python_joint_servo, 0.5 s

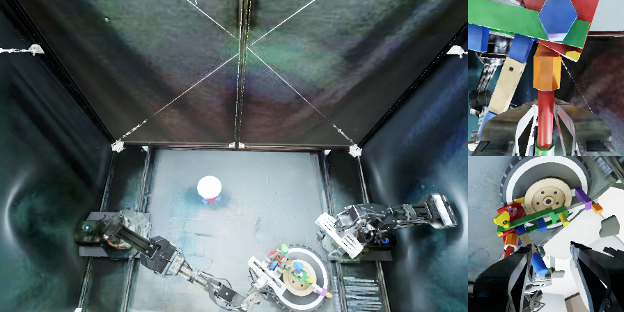R joints 6 -42 30 16 91 150, -82 -295 269, -28 14 -95, -76 -63 13, 42. L joints -27 49 -34 85 74 69, -93 -166 199, 74 -66 -15, 65 75 -14, 13. Camera -213 27 1238, 44 -1 -90, 1 -100 2
right.servo_j([0.098, -0.741, 0.517, 0.272, 1.592, 2.619])
right.gripper.move(0.042)
left.servo_j([-0.473, 0.854, -0.592, 1.484, 1.285, 1.199])
left.gripper.move(0.013)

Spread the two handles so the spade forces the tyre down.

left.servo_j([-0.455, 0.790, -0.455, 1.529, 1.256, 0.997])
left.gripper.move(0.000)
